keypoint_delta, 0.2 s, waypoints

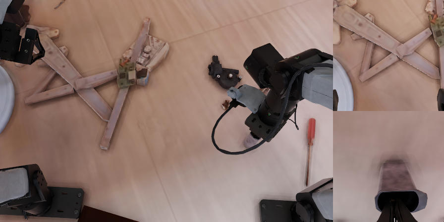R 229 629 284, 0 100 -2, 70 1 71, 6. L -311 460 402, 11 87 48, 97 0 -23, 97. Camera 709, 0 88 48, 100 0 0

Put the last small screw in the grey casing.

R499502502489499490511500511 L500500500504500499496500501
